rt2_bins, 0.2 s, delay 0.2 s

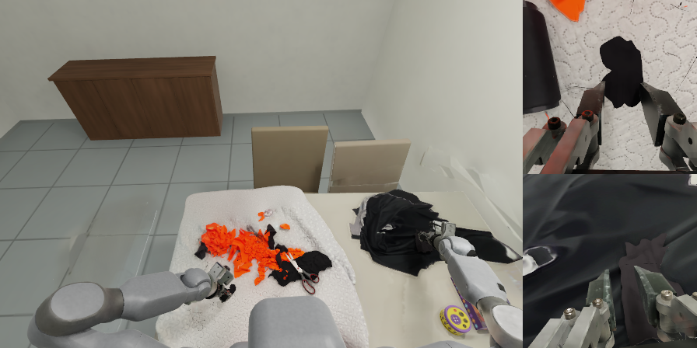R 570 -714 101, 66 -17 -74, -24 -97 2, 23. L 333 195 89, 23 -24 -94, -69 -72 2, 29. Camera -57 47 1202, 69 0 -72, -3 -100 -2

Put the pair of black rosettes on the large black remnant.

0 117 149 130 129 129 142 168 129 112 131 123 126 117 255
